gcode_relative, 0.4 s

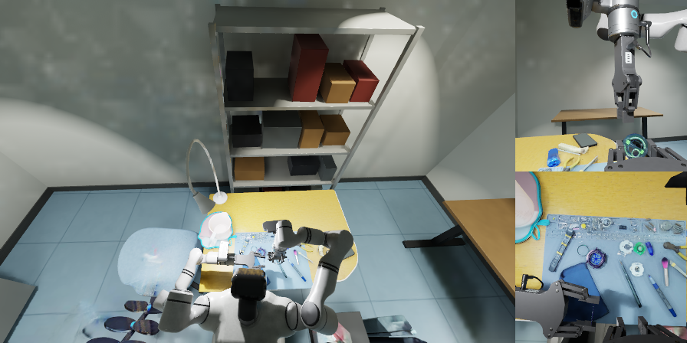R 227 -114 207, 1 0 -100, 17 -99 0, 23. L 224 -52 169, -1 -100 1, -100 1 -1, 36. Camera -66 -17 1199, 64 2 -77, 6 -100 3

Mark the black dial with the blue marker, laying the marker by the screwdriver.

T1 G91 G1 X2.2 Y-47.6 Z-34.3 A-0.1 B0.0 C9.0 S24.0
T2 G91 G1 X0.0 Y0.0 Z0.0 A0.0 B0.0 C0.0 S29.6
